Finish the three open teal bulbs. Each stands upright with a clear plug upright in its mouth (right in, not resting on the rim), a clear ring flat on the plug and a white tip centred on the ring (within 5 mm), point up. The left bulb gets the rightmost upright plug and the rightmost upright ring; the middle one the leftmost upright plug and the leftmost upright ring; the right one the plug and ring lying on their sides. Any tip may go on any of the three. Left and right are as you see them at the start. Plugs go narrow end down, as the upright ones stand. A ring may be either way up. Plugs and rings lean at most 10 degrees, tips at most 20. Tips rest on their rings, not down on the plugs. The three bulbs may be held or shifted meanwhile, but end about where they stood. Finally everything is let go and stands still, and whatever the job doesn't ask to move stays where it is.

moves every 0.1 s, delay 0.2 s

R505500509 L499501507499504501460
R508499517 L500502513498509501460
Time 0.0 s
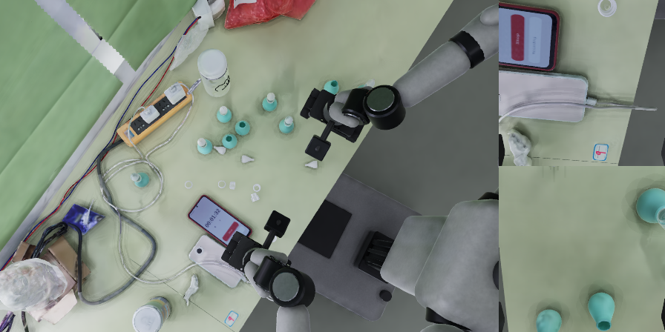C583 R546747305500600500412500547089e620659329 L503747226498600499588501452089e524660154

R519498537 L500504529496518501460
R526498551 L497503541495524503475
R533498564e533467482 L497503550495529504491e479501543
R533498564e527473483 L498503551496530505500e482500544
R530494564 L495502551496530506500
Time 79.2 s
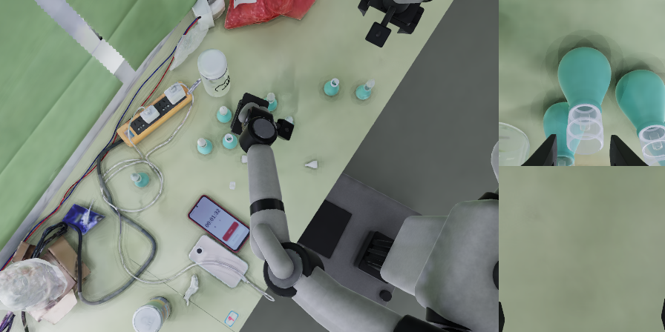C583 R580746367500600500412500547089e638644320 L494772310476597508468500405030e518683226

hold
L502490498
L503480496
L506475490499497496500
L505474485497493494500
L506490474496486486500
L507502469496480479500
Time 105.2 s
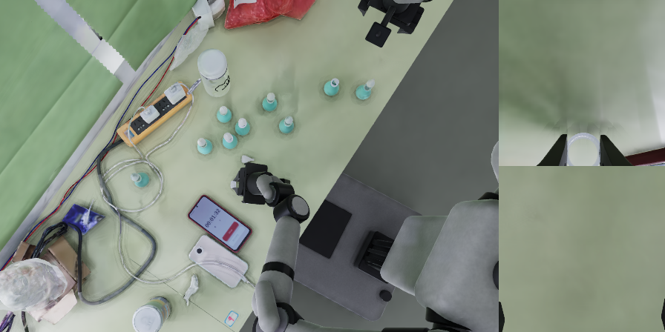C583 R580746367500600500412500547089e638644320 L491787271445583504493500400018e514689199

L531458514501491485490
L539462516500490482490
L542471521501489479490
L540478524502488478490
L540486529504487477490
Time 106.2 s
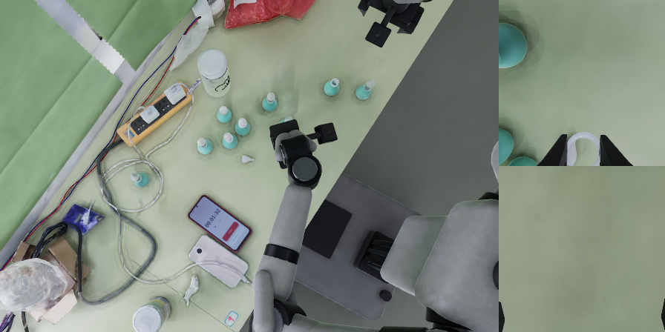C583 R580746367500600500412500547089e638644320 L524762293507600505530502405018e513692203

L535502538511486476490
L532502539512485476490
L527503542513486477490
L523503544514486477490
L518503543513488481490
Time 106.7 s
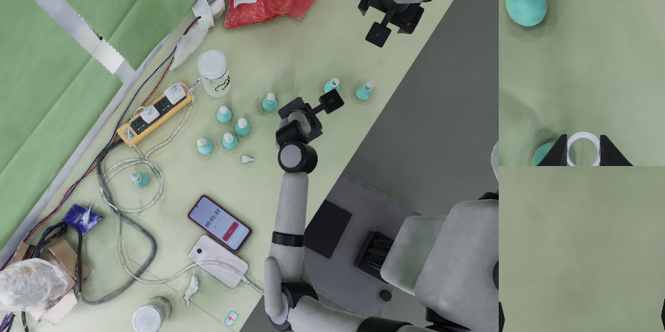C583 R580746367500600500412500547089e638644320 L539763312543586529553502415018e521709208

L518503540512491484490
L517505530507495490490
L517506520503498495490
L512503512
L509502508
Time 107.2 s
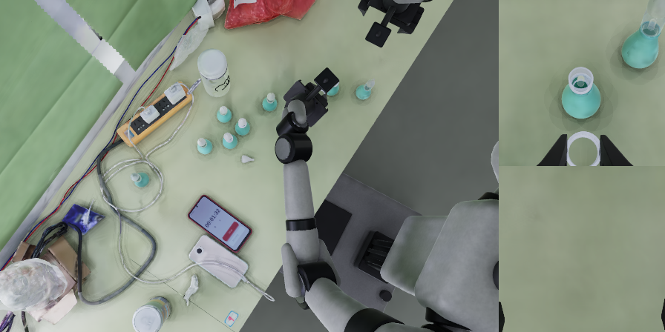C583 R580746367500600500412500547089e638644320 L547765330556566551567500426018e533721216

L504502504
L503503502
L502502501
hold
hold
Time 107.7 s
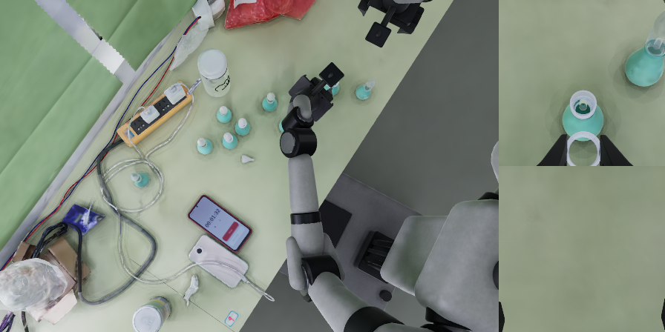C583 R580746367500600500412500547089e638644320 L550766333557564551567500426018e535721219

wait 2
L505503504
L510504509
L509502507
L508500507
L506501506
L508502506
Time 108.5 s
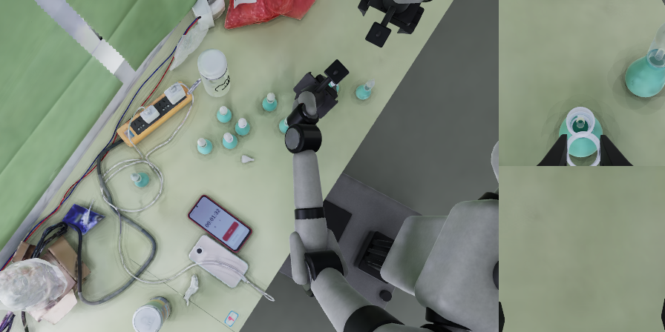C583 R580746367500600500412500547089e638644320 L553767335557565551567500425018e536721221

L505501504
L503502503
L503503503
L503504503
L504503503
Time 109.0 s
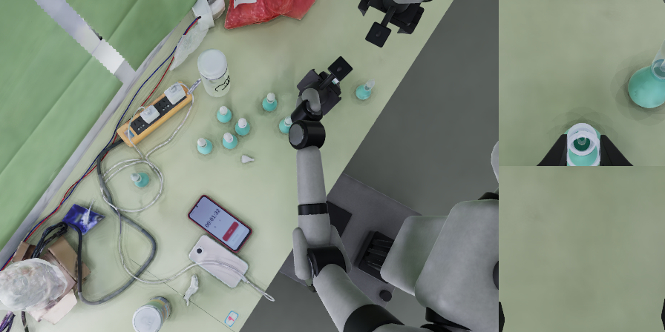C583 R580746367500600500412500547089e638644320 L555768337557565551567500426018e538721223

L503503503
L503503503
L502502502
hold
hold
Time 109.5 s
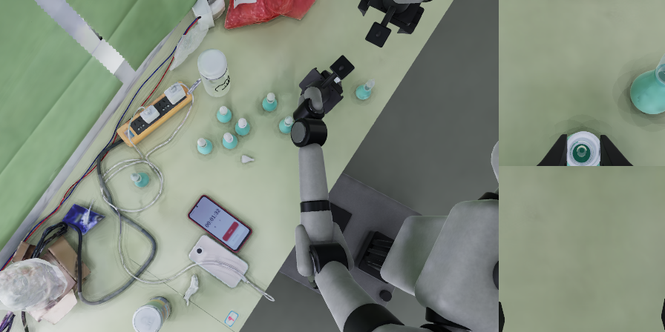C583 R580746367500600500412500547089e638644320 L557770339557565551567500425018e539721225

hold
hold
L500500500500500500514
L500500500500500500514
L500500500500500500511
hold
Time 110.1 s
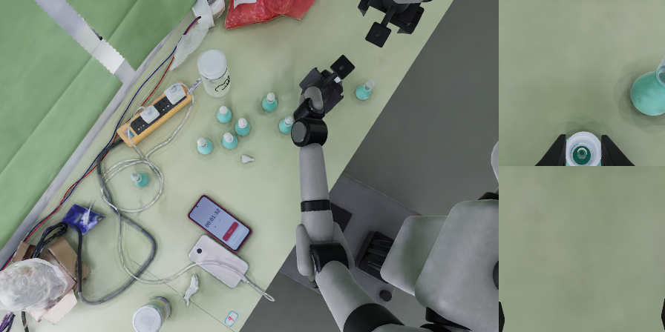C583 R580746367500600500412500547089e638644320 L557770339557565551567500425024e539721225

hold
hold
hold
R502495497500501500460 L492493493
R504490495499501500460 L484485487
R508492487497504502460 L474479468497498503500
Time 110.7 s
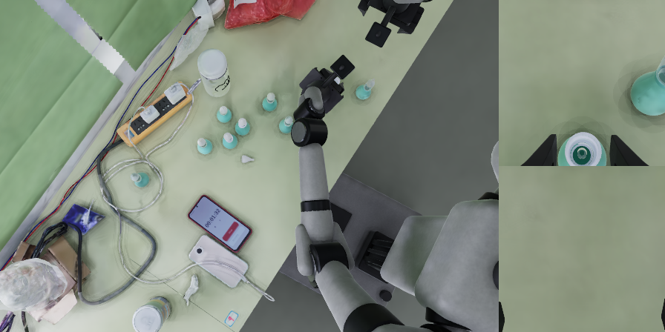C583 R580746366500600500412500547083e638643320 L557770339557564551567501425030e538721224

R512498480496507503476 L465478453494496506500
R498507466492511505492 L465485440491496508500
R481510460490515507500 L469493435489495509500
R467512455490516509500 L471495433488494510500
R463514452490516510500 L470492434488494510500
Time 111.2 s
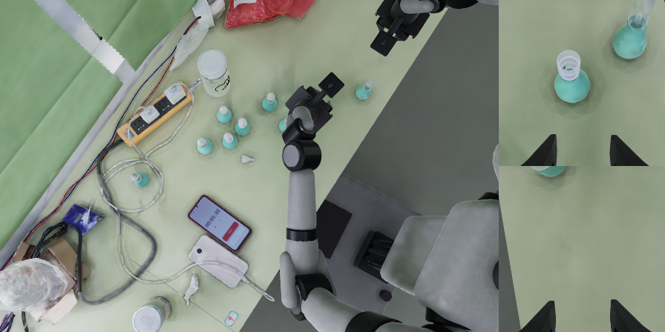C583 R581746356495599491419501558031e641641317 L545760321548572550570502429030e529719208

R461515452490516510500 L470491434488495510500
R461514453490516511500 L471491433487494509500
R461516453490516511500 L471491433487494509500
R462517452491517511500 L471490434488494509500
R461516453492516511500 L471490433487494509500
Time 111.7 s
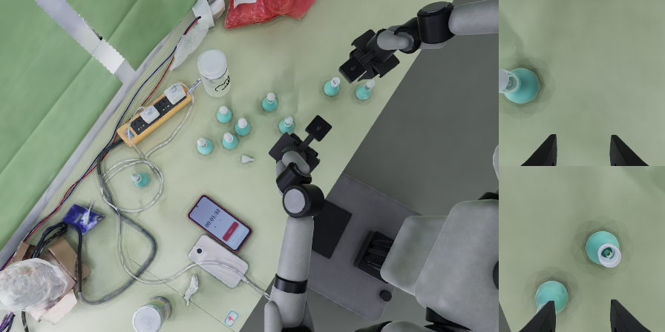C583 R562752333472594479439499579031e638646321 L531756289530587538577501436030e520708184

R461516451492515512500 L471491432487494508500
R461517453494516512500 L470490433487494508500
R461518451494516513500 L470489433487493508500e503446463
R458518449494515514500 L471488434487493508500e507443468
R459518451494515514500 L469486435487493509500
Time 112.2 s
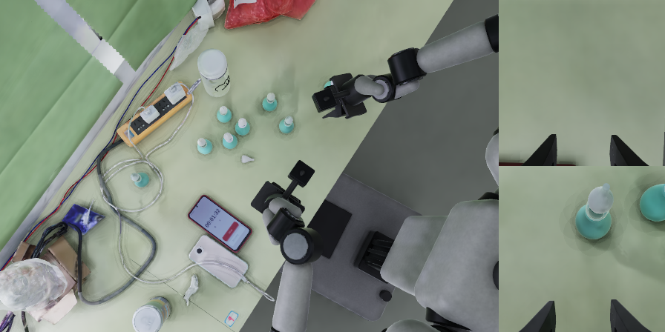C583 R543760312446583483466498594031e630659327 L517752257514597521582501443030e518689164

R458520453495515514500 L473487444489494507500
R461515456493507511500 L480489452490495505500
R479519470498511507500e549641444 L491493474494498502500e508470494
R488530474498513504500e543630431 L496495485497499501500e505475499
R485537486500517505500e531612421 L490493489498499503500
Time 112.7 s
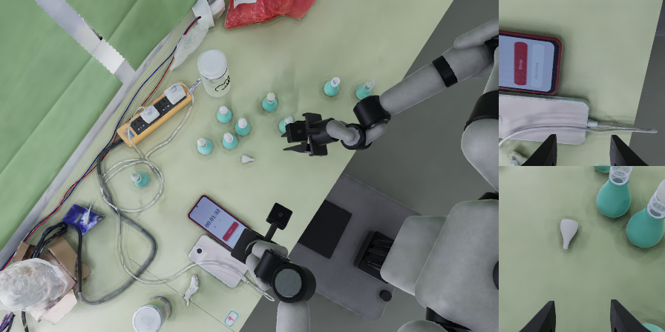C583 R520765293425566489485499599031e622691326 L505748230502600503588500452030e523668152

R481548492498516503500e511587425 L491494492499499503500
R478548490494509501500 L498498495
R473524499498502502500 Le500490504
R474508504500501504500e485518477 Le500488505
R483501499e494516477 L496496501
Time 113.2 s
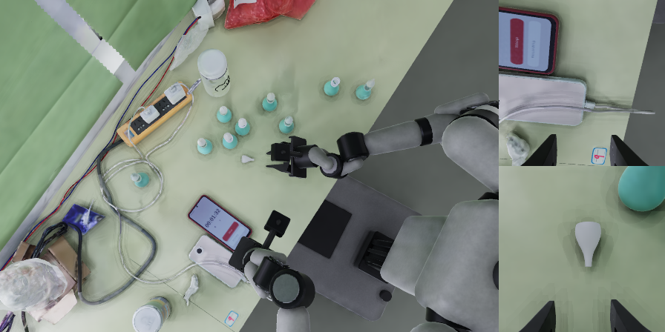C583 R511783288421562502502500600031e628729302 L504747226500600500588500452030e524662152

R493504497 L496495503
R501507495
R501504499e501503494 L502500499
R501502498e501503495 L502500499
R501502498
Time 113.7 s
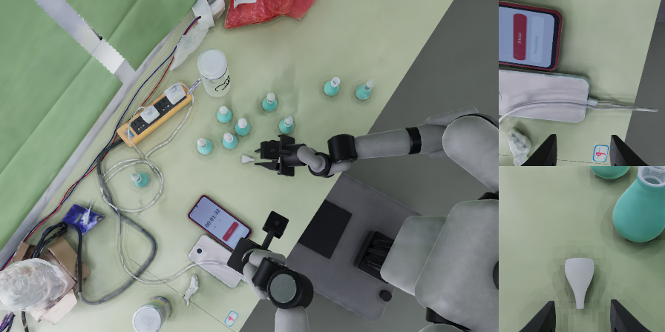C583 R504784289419558502503500600031e624734295 L503747226499600500588501453030e525659152

hold
hold
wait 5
R495500500
R489501499
R491501500e494508486
